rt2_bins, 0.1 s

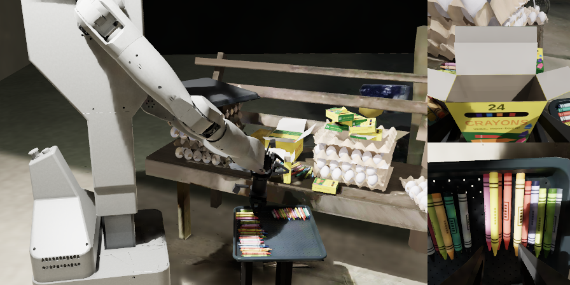R 545 -111 -52, -10 -5 -99, 25 96 -8, 37. L 717 50 57, 92 -28 -26, -29 -96 0, 71. Base. Camera 88 -1737 856, 16 93 -34, 98 -17 0

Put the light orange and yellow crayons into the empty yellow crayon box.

0 130 129 130 128 127 128 147 128 128 127 128 128 128 69 128 128 128
